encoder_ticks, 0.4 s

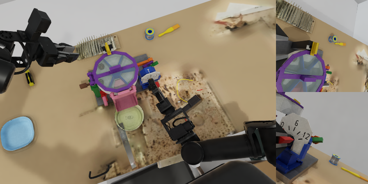R joints 166 -145 -101 -97 -103 -68 1, 424 -145 82, 99 9 -7, -2 -43 -90, 12. L joints -79 40 -76 -74 41 31 -55, 592 112 259, 15 -69 -71, -98 -21 0, 26. Camera 167 39 822, 33 -14 -93, -38 -92 0
3938,399,899,941,873,1269,2062,12,1153,2501,1189,1204,2516,2396,1417,26

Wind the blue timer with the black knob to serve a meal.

3937,398,901,940,870,1274,2064,32,1153,2501,1189,1204,2516,2396,1417,26
